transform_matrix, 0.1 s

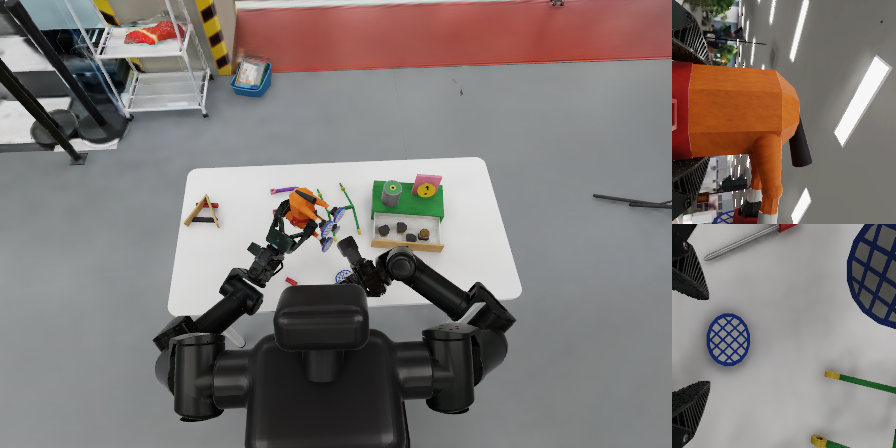R 355 -73 61, 35 21 -91, 50 -87 0, 75. L 523 50 265, 71 -58 40, -63 -77 0, 72. Camera -96 -15 1280, 47 -2 -88, -3 -100 0
right matrix: 0.791 0.501 0.351 0.355 0.457 -0.865 0.207 -0.073 0.408 -0.003 -0.913 0.061; gripper: 0.075
left matrix: -0.310 -0.632 0.710 0.523 0.255 -0.775 -0.579 0.050 0.916 0.002 0.401 0.265; gripper: 0.072

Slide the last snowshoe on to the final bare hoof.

right matrix: 0.792 0.498 0.353 0.361 0.453 -0.867 0.207 -0.070 0.409 -0.004 -0.913 0.047; gripper: 0.074
left matrix: -0.310 -0.632 0.710 0.523 0.256 -0.775 -0.578 0.050 0.916 0.002 0.402 0.265; gripper: 0.031
